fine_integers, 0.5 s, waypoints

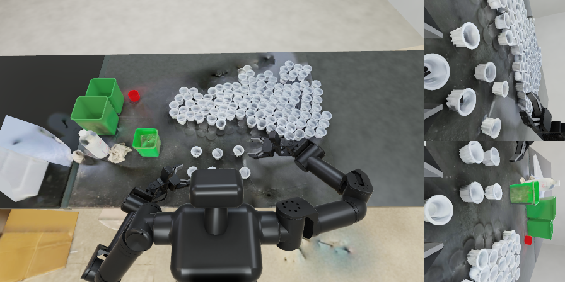R 430 -184 112, 24 87 -42, 96 -27 0, 81. L 303 139 89, 58 -70 -42, -77 -64 0, 82. Camera -91 0 1195, 46 1 -89, 0 -100 -2
42973,-18378,11240,-17590,-13426,-11248,8107,30318,13889,8908,20987,-9804,13424,8211

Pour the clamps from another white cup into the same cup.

42980,-18379,11241,-17520,-13469,-11204,8238,31428,12370,6270,20987,-9826,13406,8202
